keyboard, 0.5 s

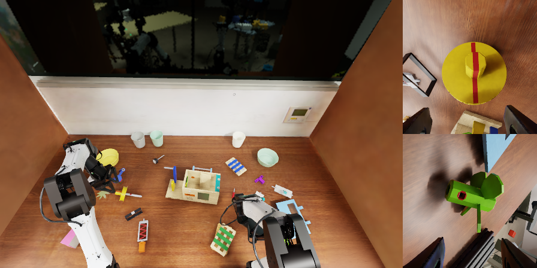R 314 815 202, 73 65 -20, 64 -76 -13, 41. L -380 786 402, 43 89 -17, -13 25 96, 57. Camera 886, 2 73 69, 100 -3 0

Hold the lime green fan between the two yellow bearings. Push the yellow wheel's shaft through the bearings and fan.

L> f1
